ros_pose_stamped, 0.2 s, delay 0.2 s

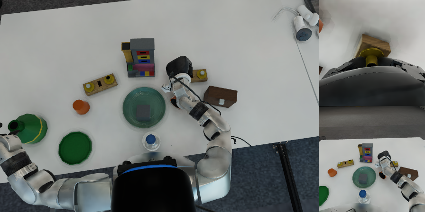R 397 -145 39, 15 -33 -93, 92 38 1, 16, tips -22 70 120, -22 100 121, -53 48 55. L 214 496 115, 45 -24 -86, 45 89 -1, 59, tips 29 47 122, 32 121 119, 58 47 55. Camera 61 -17 725, 29 -3 -96, -10 -100 0
right_pose: {position: {x: 0.3969, y: -0.1449, z: 0.0390}, orientation: {x: 0.547, y: 0.816, z: -0.098, w: 0.158}}
right_gripper: {position: 0.0157}
right_thumb: {thumb_x: -0.0219, thumb_y: 0.0695, thumb_z: 0.1205}
right_index: {index_x: -0.0218, index_y: 0.1001, index_z: 0.1210}
right_middle: {middle_x: -0.0535, middle_y: 0.0478, middle_z: 0.0548}
left_pose: {position: {x: 0.2143, y: 0.4957, z: 0.1145}, orientation: {x: 0.224, y: 0.938, z: -0.067, w: 0.254}}
left_gripper: {position: 0.0588}
left_thumb: {thumb_x: 0.0293, thumb_y: 0.0466, thumb_z: 0.1223}
left_index: {index_x: 0.0323, index_y: 0.1213, index_z: 0.1194}
left_middle: {middle_x: 0.0580, middle_y: 0.0469, middle_z: 0.0553}

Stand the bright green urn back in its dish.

right_pose: {position: {x: 0.3948, y: -0.1441, z: 0.0358}, orientation: {x: 0.544, y: 0.820, z: -0.102, w: 0.149}}
right_gripper: {position: 0.0064}
right_thumb: {thumb_x: -0.0219, thumb_y: 0.0694, thumb_z: 0.1205}
right_index: {index_x: -0.0219, index_y: 0.1004, index_z: 0.1211}
left_pose: {position: {x: 0.2212, y: 0.4871, z: 0.0905}, orientation: {x: 0.226, y: 0.939, z: -0.064, w: 0.252}}
left_gripper: {position: 0.0653}
left_thumb: {thumb_x: 0.0291, thumb_y: 0.0474, thumb_z: 0.1223}
left_index: {index_x: 0.0321, index_y: 0.1205, index_z: 0.1194}
